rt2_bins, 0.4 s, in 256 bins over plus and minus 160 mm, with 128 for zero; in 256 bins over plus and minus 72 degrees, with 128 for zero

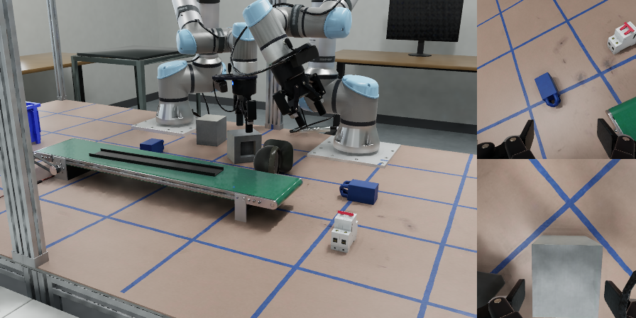R 245 76 100, 0 0 -100, -69 -72 0, 88. L 431 368 208, -2 52 -86, 90 -37 -24, 75. Camera 1584 780 505, -83 -45 -32, -48 88 0

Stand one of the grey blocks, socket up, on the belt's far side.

0 128 128 112 128 128 128 0 128 128 128 128 128 128 39
